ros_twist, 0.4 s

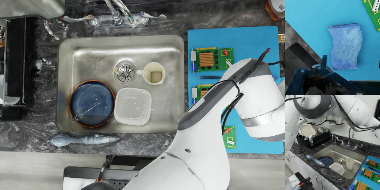R 523 -485 95, 15 -8 -99, 56 83 1, 88. Camera 444 -185 865, 8 13 -99, 2 -99 -13

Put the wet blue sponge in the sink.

twist: {linear: {x: 0.000, y: 0.002, z: 0.000}, angular: {x: 0.00, y: 0.00, z: 0.00}}
gripper: {position: 0.088}
